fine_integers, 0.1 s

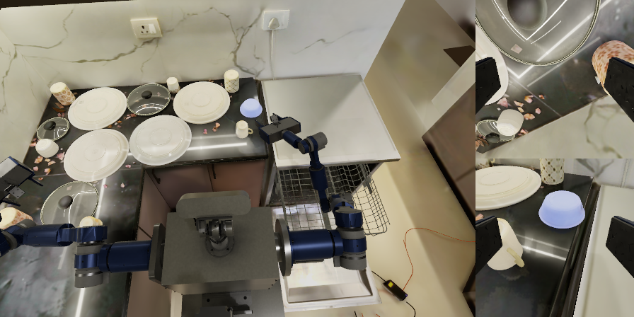R 604 -207 116, 84 32 -44, 36 -93 0, 86. L 271 715 176, 16 11 -98, -78 63 -5, 86. Camera -167 -45 1032, 53 -2 -85, -6 -100 -1
60445,-20719,11641,-24755,-4565,-15335,8600,27083,71527,17570,-12737,26578,502,8600

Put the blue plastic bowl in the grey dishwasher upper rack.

64494,-19344,11906,-25866,-3921,-14434,8600,26522,72960,17880,-11278,27128,582,8600
